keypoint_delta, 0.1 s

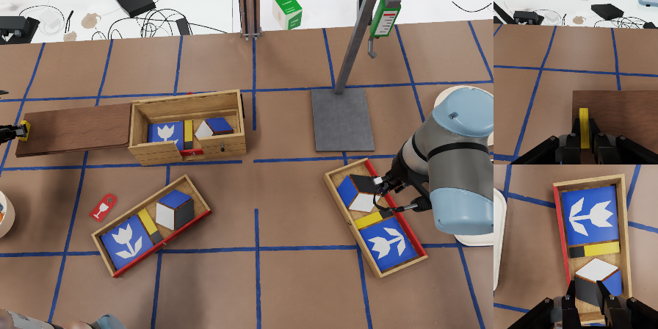R 293 696 249, 0 100 -1, -97 0 -24, 29. L -603 663 413, -6 77 63, 99 0 10, 13. Camera 798, -4 91 42, 100 5 0

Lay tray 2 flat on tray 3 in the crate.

R516501494497500502507501499 L500500500488500499513500501
